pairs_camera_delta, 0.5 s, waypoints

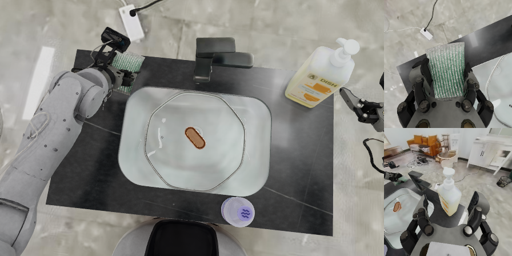R 365 -103 657, -39 -84 37, 92 -39 9, 102. L -197 -178 910, 25 -42 88, 88 47 -3, 75. Camera 900, 0 -22 -98

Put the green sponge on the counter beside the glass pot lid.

R: position x=+0 y=+0 z=+0 rotation rx=+0.0 ry=+0.0 rz=-0.1 grip=+1 | L: position x=+96 y=-19 z=+1 rotation rx=-0.1 ry=-1.0 rz=-5.0 grip=-15
